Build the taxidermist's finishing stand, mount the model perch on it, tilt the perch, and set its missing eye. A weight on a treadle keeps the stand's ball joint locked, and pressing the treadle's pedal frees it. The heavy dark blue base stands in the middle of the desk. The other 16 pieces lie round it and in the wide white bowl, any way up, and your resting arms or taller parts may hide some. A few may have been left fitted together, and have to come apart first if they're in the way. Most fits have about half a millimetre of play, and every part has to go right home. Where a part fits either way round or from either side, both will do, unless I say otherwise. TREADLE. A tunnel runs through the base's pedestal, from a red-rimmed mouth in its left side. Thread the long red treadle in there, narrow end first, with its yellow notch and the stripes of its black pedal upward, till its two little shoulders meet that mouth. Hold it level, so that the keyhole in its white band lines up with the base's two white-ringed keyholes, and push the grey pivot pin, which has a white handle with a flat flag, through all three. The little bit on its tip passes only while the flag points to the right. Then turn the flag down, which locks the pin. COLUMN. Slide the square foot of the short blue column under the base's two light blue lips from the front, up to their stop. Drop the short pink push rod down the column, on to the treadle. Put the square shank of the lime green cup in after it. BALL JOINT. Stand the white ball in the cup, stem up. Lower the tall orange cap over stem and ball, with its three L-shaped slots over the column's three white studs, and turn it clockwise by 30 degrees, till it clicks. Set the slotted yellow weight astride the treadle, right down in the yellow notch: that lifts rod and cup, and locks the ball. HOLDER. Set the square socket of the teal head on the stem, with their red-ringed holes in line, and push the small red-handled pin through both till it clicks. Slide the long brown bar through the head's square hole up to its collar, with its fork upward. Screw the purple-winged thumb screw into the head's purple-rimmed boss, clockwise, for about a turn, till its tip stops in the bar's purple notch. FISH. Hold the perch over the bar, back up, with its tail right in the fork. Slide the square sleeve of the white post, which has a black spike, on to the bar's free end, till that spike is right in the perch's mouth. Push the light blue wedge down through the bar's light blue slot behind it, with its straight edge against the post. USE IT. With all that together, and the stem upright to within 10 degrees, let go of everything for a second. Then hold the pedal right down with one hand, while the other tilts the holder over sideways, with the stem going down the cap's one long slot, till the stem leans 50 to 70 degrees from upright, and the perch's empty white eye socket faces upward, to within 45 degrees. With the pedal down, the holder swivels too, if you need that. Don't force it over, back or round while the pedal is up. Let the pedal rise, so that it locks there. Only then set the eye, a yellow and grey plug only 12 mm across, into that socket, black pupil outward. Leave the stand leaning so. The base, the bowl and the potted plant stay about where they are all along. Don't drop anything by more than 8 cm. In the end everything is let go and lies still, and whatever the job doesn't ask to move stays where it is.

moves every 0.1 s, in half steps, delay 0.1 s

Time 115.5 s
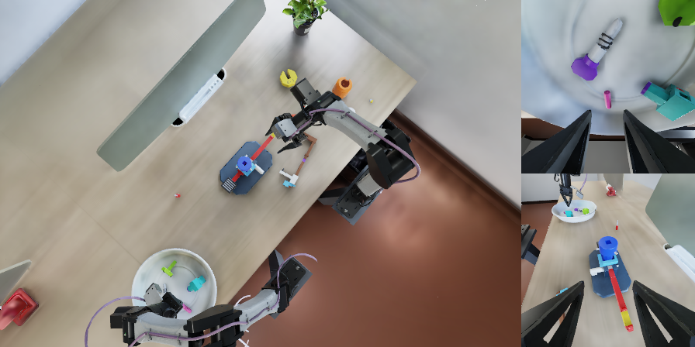C585 R505755297427547450443497582064 L425780158520597484564500577040

R497494497490498507500
R500490497494500505500
R500488497
R500492497
R501496499
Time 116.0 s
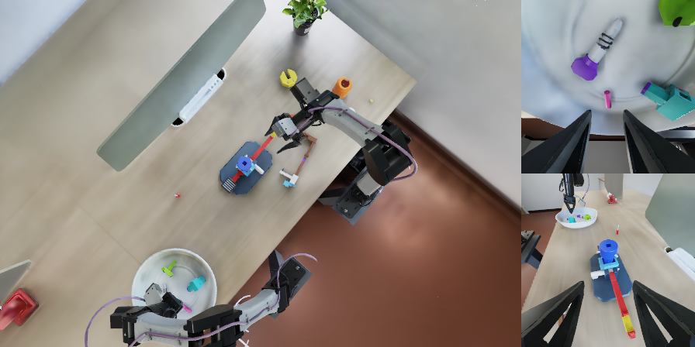C585 R505755297426542448442499582064 L425780158520597484564500577040

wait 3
L503518497501494499500
L506532495501490499500
L507542493503488497500
L506538492503490497500
L503532492503492500500
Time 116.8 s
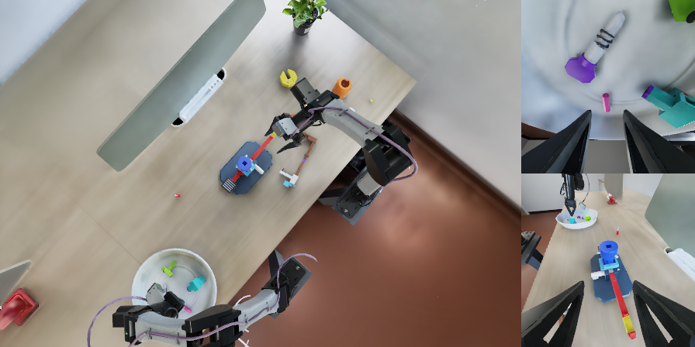C585 R505754297425542448442499582064 L426784158522596484562499579040

L500526494
L502526496
L502526496
L503526494
L503526494
